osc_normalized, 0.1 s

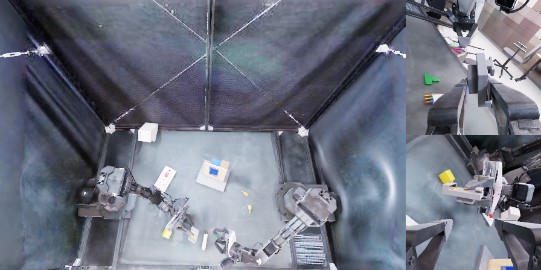R -170 -27 157, 37 86 -36, 56 11 82, 56. L -156 58 125, -61 -79 -7, -69 49 53, 22. Camera -219 18 1251, 44 0 -90, 2 -100 1

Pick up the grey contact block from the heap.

[-0.023, 0.053, -0.045, 0.050, -0.056, 0.006, -0.91, -0.015, 0.012, 0.016, -0.122, -0.020, -0.121, 1.00]
